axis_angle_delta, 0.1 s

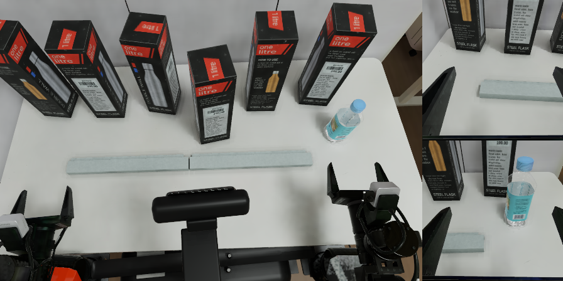R 191 -337 184, 100 -3 -7, -3 -100 0, 94. L 159 343 168, 100 7 -5, 7 -100 1, 94. Camera -2 -32 790, 41 1 -91, -2 -100 -2

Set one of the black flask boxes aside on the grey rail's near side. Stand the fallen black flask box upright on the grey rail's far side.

right position: 1.9 0.1 1.2; rotation: 0.58 0.32 0.75 0.7
left position: 1.4 -0.1 0.3; rotation: 0.22 0.95 -0.23 2.2
